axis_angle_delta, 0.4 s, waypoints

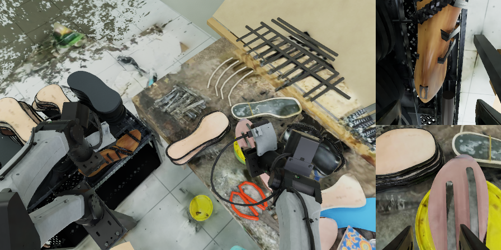R 441 34 116, 28 64 -72, 92 -40 0, 40. L 93 374 37, -6 13 -99, -2 -99 -13, 65. Camera 152 -4 766, 30 30 -91, 70 -72 -1

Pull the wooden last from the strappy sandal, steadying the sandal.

right position: -10.5 9.2 0.7; rotation: 0.42 -0.60 0.68 12.1; gripper: 4.0
left position: -0.2 1.5 -4.4; rotation: 0.91 0.36 -0.22 3.2; gripper: 6.6
